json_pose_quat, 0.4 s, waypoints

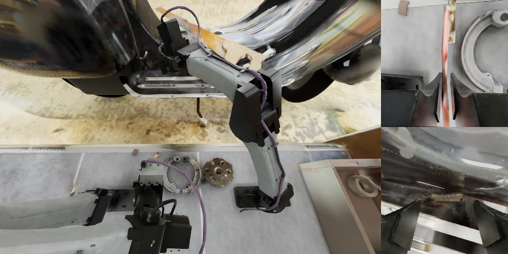R 555 49 138, 82 18 -55, 27 -96 8, 86. L 51 124 60, 66 15 -74, 0 -98 -19, 13. Camera 53 -4 549, 41 -2 -91, -2 -100 2
{"right": {"position": [0.555, 0.049, 0.138], "rotation": [0.031, -0.870, -0.136, -0.474], "gripper": 0.086}, "left": {"position": [0.051, 0.124, 0.060], "rotation": [0.090, -0.932, 0.032, -0.351], "gripper": 0.013}}

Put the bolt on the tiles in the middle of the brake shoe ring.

{"right": {"position": [0.561, 0.055, 0.144], "rotation": [0.044, -0.862, -0.139, -0.486], "gripper": 0.087}, "left": {"position": [0.056, 0.133, 0.066], "rotation": [0.103, -0.926, 0.040, -0.362], "gripper": 0.000}}
